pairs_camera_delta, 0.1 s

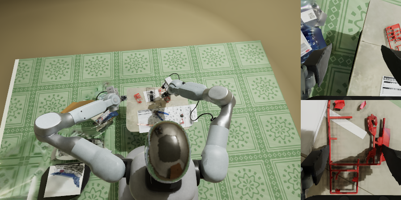R 132 -47 1452, -14 14 98, 84 -50 20, 71. L -228 -6 1309, 0 -4 100, 96 -28 -1, 68. Camera 1340, -1 -37 -93

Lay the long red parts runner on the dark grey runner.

R: position x=+0 y=+0 z=+0 rotation rx=+0.1 ry=+0.1 rz=-0.1 grip=-11 | L: position x=+0 y=+0 z=+0 grip=+1
